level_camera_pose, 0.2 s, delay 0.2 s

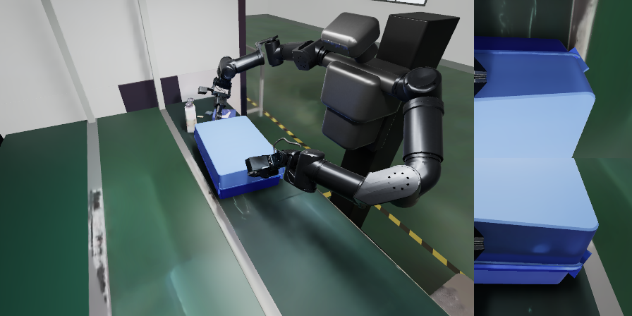R -100 670 1232, -10 73 -68, -34 62 71, 0. L 65 670 788, -54 72 43, -23 -62 75, 0. Camera 801, 0 60 80, 100 0 0
R475668558490573432466562571000 L516667447446572543477438575000

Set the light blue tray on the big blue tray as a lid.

R475669556491572431466563570000 L516668450446571545479436574000
